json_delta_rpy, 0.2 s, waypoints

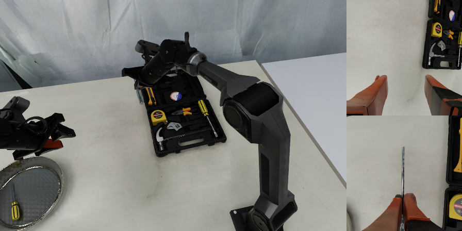R 463 -24 193, 36 48 -80, 12 -87 -47, 3. L 274 190 221, 36 -51 -78, 14 -80 58, 45. Camera -92 -15 717, 60 -15 -78, -21 -98 2

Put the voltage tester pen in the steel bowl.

{"right": {"position": {"x": -34.6, "y": 13.4, "z": 29.4}, "rotation": {"roll": 5.7, "pitch": -0.6, "yaw": 0.9}, "grip": 0.00}, "left": {"position": {"x": -5.7, "y": -34.7, "z": 16.0}, "rotation": {"roll": -6.2, "pitch": -0.3, "yaw": -2.6}, "grip": 0.46}}
